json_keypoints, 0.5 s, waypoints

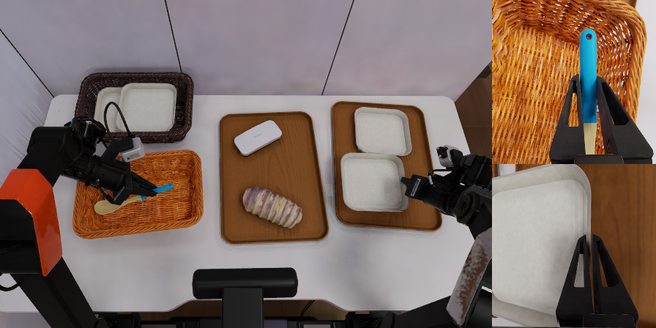R 334 -389 88, 63 27 -73, -5 -92 -39, 3. L 296 205 116, -5 -72 -69, -88 -29 37, 13. Camera -1 3 860, 44 -1 -90, -1 -100 1
{"right": {"points": [258.4, -421.8, 174.7, 334.7, -378.5, 92.0, 333.6, -399.7, 83.1]}, "left": {"points": [302.6, 291.5, 199.0, 281.7, 200.0, 122.4, 311.0, 209.5, 110.2]}}

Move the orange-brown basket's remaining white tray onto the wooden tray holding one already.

{"right": {"points": [260.6, -459.3, 163.5, 337.0, -420.3, 79.1, 335.5, -438.7, 71.5]}, "left": {"points": [296.3, 271.1, 186.6, 272.5, 183.4, 107.6, 290.5, 187.7, 99.9]}}
